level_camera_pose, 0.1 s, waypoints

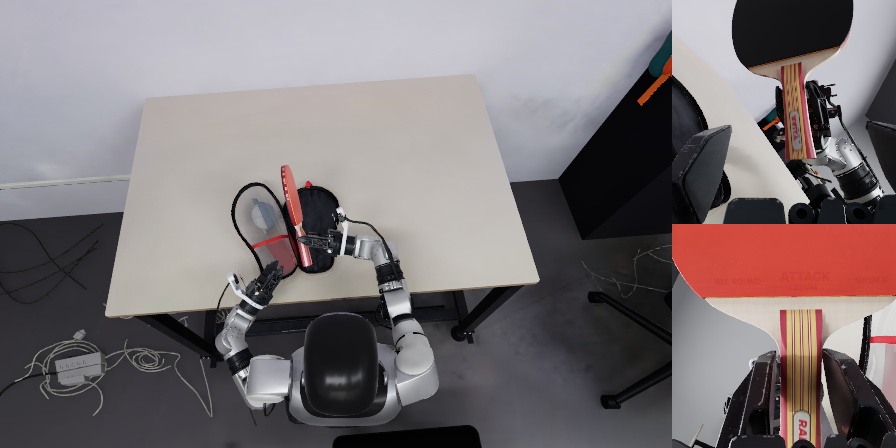R -105 910 445, -99 -9 14, 0 83 56, 29. L -166 935 380, 58 -32 75, 28 -79 -54, 85. Camera 1072, -2 88 47, 100 2 0
R474727361401491514500583556029 L459734345558468575528421446085

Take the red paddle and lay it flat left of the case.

R466725361407467518481582554000 L459735344558465574521419446085
